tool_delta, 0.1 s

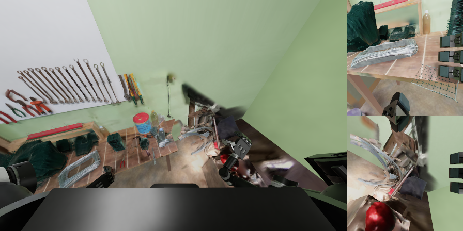R 483 755 484, -19 77 61, -98 -9 -19, 114, tips -112 -40 144, -161 -173 131, -137 -196 131, -110 -214 122. L -628 949 210, -87 44 24, 17 -19 97, 92, tips -112 51 140, -140 150 135, -118 175 136, -92 193 128. Base. Camera 991, -1 68 73, 100 1 0

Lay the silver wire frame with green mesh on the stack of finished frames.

R500500500500500500500i500500500m500500500r501501500 L493498493488499494499t500499500i500500500 B500500502
